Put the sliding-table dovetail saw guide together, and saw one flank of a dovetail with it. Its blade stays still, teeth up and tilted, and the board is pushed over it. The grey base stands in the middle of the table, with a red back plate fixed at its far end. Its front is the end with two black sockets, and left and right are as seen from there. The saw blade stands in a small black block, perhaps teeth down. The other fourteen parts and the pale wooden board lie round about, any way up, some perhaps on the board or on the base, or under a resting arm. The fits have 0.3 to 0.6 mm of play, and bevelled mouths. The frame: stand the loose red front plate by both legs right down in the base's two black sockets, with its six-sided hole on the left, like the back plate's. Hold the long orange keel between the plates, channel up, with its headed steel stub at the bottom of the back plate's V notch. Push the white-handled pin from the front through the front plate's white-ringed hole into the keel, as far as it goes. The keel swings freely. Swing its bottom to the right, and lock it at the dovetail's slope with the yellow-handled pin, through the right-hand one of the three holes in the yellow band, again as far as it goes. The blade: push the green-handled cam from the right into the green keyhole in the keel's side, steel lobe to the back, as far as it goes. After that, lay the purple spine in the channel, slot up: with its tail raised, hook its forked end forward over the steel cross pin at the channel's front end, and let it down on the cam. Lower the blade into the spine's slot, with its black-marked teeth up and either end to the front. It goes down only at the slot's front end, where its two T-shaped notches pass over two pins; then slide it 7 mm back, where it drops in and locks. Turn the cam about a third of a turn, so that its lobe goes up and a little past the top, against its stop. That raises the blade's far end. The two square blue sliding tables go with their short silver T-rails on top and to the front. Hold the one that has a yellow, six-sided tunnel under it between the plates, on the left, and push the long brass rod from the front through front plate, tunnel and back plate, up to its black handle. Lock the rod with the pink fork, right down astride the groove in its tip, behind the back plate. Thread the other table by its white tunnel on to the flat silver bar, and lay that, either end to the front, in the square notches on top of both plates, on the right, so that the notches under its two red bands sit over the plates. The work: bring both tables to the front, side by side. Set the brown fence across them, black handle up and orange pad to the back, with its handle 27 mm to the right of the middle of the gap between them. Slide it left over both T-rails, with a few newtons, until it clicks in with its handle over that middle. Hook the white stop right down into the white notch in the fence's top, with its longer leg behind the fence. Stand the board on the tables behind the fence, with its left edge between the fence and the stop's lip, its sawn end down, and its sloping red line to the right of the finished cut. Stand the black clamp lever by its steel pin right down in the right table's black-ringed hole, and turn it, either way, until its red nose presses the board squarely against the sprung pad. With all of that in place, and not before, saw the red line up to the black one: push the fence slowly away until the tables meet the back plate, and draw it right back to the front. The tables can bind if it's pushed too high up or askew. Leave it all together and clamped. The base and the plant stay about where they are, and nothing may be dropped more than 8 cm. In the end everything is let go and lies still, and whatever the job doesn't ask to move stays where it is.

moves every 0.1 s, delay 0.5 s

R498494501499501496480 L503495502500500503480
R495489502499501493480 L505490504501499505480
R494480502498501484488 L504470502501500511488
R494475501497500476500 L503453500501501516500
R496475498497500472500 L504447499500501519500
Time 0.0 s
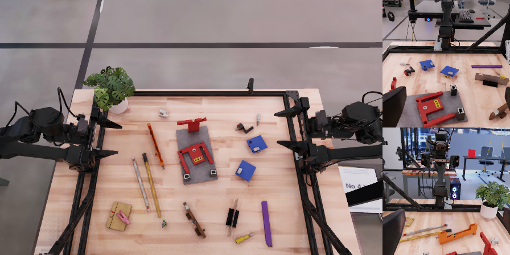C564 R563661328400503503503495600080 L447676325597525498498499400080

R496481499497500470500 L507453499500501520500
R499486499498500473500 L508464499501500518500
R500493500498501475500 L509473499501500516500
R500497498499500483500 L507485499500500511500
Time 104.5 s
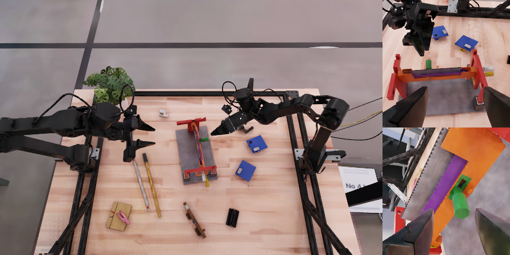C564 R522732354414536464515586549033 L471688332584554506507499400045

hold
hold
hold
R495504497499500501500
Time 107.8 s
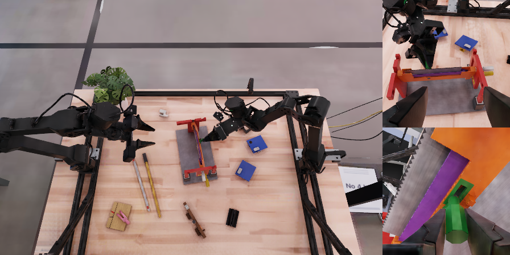C564 R514738350414535464510582556014 L471688332584554506508499400045

R500500501541492506490
R500500501542491507490
R500499501542491507490
R500499500542492506490
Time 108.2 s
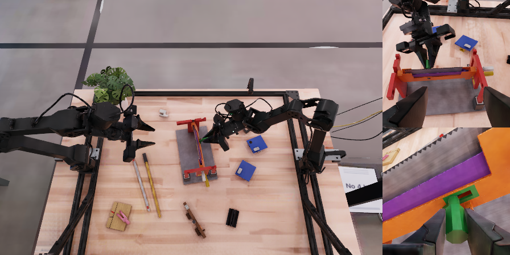C564 R514738350414544474496545589014 L471688332584554506508499400045

R500499500542492506490
R500499501541492507490
R500499501537492506490
R500499500533493505490
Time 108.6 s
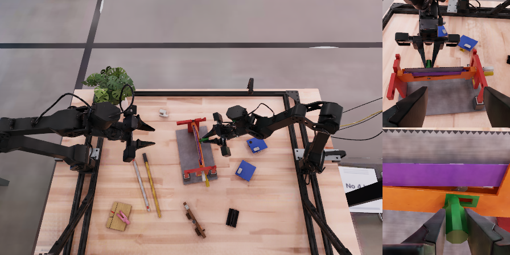C564 R513738350412546491480481596014 L471688332584554506508499400045

R500500500522495503490
R500500500514497502490
R500500499510498502490
R500499500511498502490
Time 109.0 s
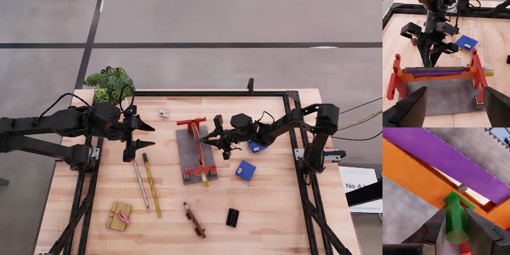C564 R514738351408539504474431567014 L471688332584554506508499400045

R500500500511498502490
R500500500511498501490
R500500500511498501490
R500500500500500500490
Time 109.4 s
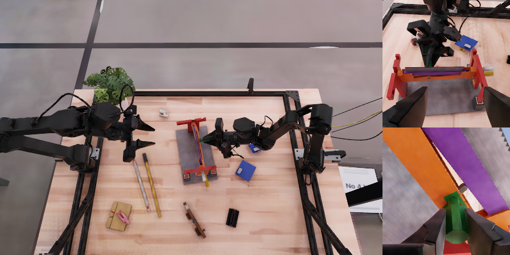C564 R513738351406533508473414543014 L471688332584554506508499400045

R500500500500500500490
hold
hold
hold
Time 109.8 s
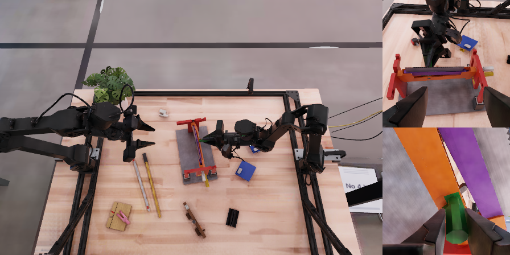C564 R513737351405529510474408529015 L471688332584554506508499400045

hold
R499500499500500501514
R498500499500500501512
R498500499500500500510
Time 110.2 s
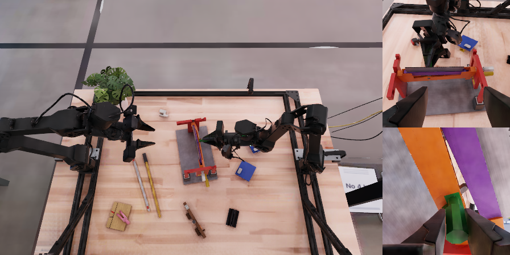C564 R513737351405529510474407526015 L471688332584554506508499400045

R499499500
R502498501
R506497500
R513496499
R518495499
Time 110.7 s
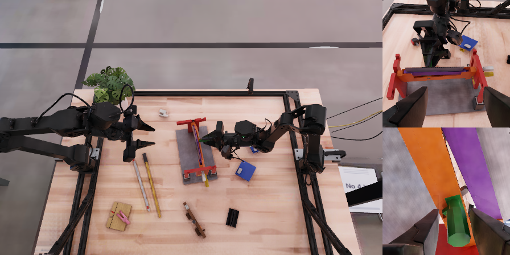C564 R513738350405529510475407526025 L471688332584554506508499400045

R519488495493502499540
R517482491485503496540
R521479487476506493540
R525479484471508490522
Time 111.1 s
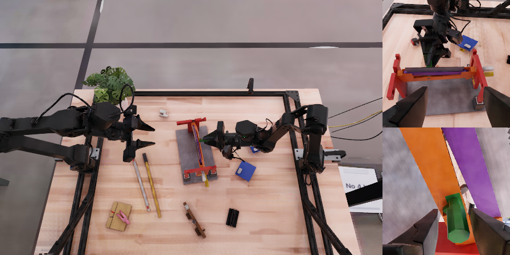C564 R515737350405529510475407526026 L471688332584554506508499400045

R528486481467512488510
R527492479464514487500
R524501479463517485500
R521505480464519484500
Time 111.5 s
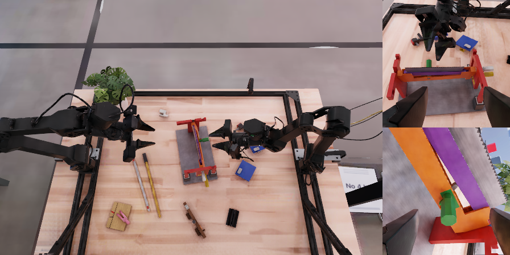C564 R522732348406534509472412540063 L471688332584554506508499400045

R519508479466522483500
R518510481467525483500
R517509482470528482500
R518510483472529481500
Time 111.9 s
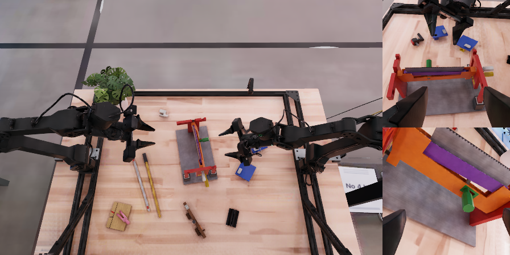C564 R533727340416553505470446579079 L471688332584554506508499400045

R518508484476532481500
R519508485479534481500
R519506485483536481500
R519505486485537481500
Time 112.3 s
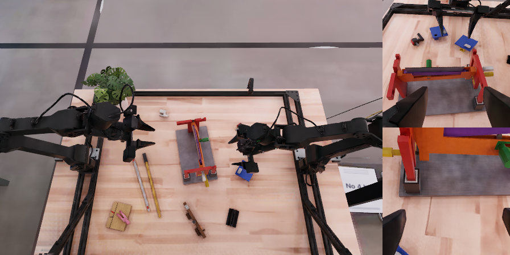C564 R541731332432574501493493600079 L471688332584554506508499400045

R519503488490539482500
R519501489493541483500
R519498491499542484500
R518497492502542485500
